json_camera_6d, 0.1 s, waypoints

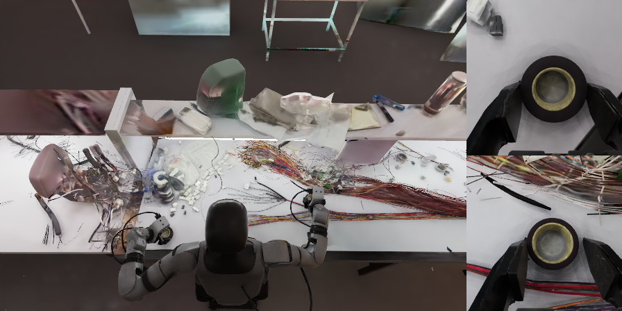R 369 209 1156, 8 -17 98, 99 10 -6, 54. L -295 340 1060, 38 22 90, 63 65 -43, 61. Camera 1085, 1 -56 -83
{"right": {"position": [0.369, 0.209, 1.156], "rotation": [0.087, -0.981, -0.174, 0.993, 0.099, -0.063], "gripper": 0.054}, "left": {"position": [-0.295, 0.340, 1.060], "rotation": [0.678, -0.726, -0.111, 0.626, 0.650, -0.430], "gripper": 0.061}}

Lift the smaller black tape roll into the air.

{"right": {"position": [0.366, 0.207, 1.158], "rotation": [0.080, -0.981, -0.176, 0.994, 0.091, -0.052], "gripper": 0.004}, "left": {"position": [-0.295, 0.343, 1.061], "rotation": [0.667, -0.737, -0.108, 0.635, 0.639, -0.434], "gripper": 0.075}}
